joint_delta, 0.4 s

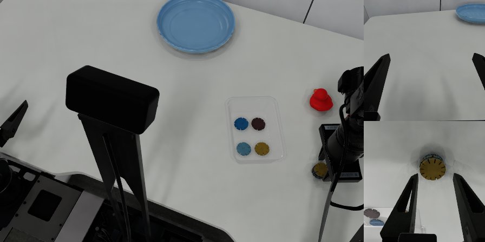R joints 8 103 -66 51 1 75, 253 -291 35, 0 1 -100, -92 -40 0, 42. L joints 0 1 -1 0 -2 3, 123 325 116, 100 -3 -3, -3 -100 -6, 97. Camera -92 -132 690, 45 18 -87, 37 -93 0

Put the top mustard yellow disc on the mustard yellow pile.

R497512513475500497499
